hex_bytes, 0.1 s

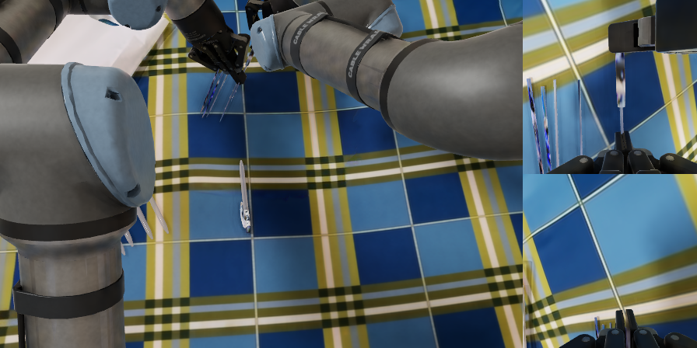R -3 796 772, -47 87 15, 82 50 -27, 6. L -35 795 689, 47 87 -16, 82 -50 -28, 2. Camera 844, 1 86 52, 100 -1 0

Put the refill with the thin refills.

8127F87EE800800800FFE7E680B7F0800800800FFF
